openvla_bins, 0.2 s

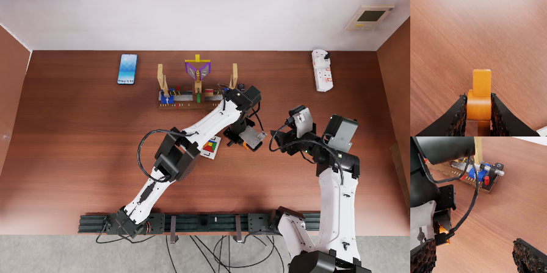R 246 -25 738, -44 -40 80, 85 -46 24, 62. L 143 19 879, 27 56 78, -71 66 -23, 18. Camera 903, 0 -31 -95

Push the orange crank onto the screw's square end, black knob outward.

128 128 128 128 128 128 179 128 128 128 128 128 128 0
